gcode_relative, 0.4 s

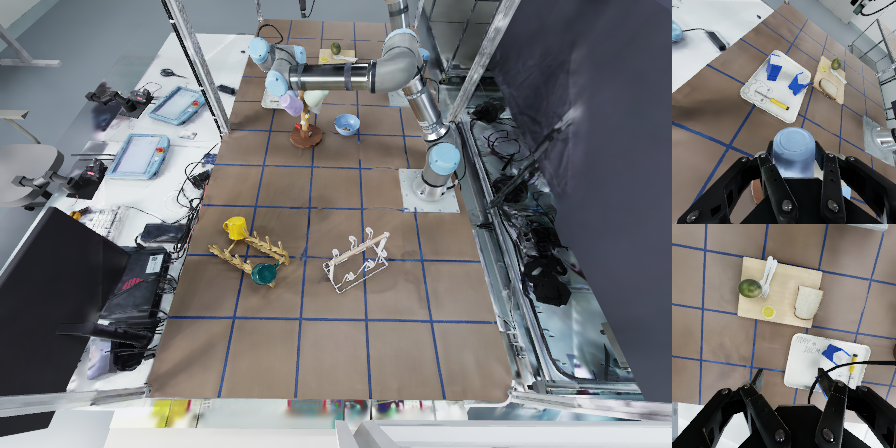R 633 -583 305, -1 1 -100, -17 99 1, 83. L 680 -39 244, -13 -58 -80, -86 -34 38, 62. Camera 447 1137 1015, -2 -49 -87, -100 -1 3

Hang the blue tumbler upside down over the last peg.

T1 G91 G1 X0.0 Y0.0 Z0.0 A0.0 B0.0 C0.0 S83.7
T2 G91 G1 X-1.9 Y1.4 Z-2.5 A0.0 B0.0 C0.0 S21.4
